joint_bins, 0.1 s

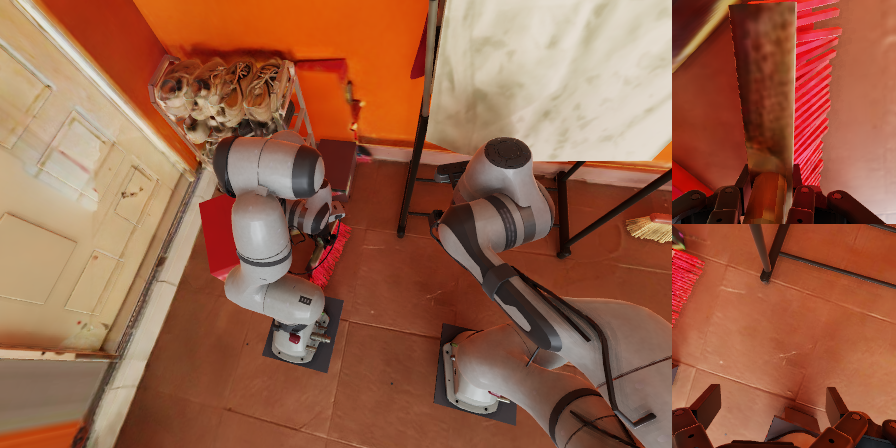R joints 31 -50 -2 -155 -2 110 9, 276 -130 526, 8 3 -100, 34 -94 0, 88. L joints -3 23 6 -159 8 168 4, 283 301 134, -25 5 -97, -19 -98 0, 35. Camera -106 -2 1326, 37 20 -91, 24 -96 -12

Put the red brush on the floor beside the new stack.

128 128 128 128 128 128 128 255 128 130 131 125 130 133 129 0
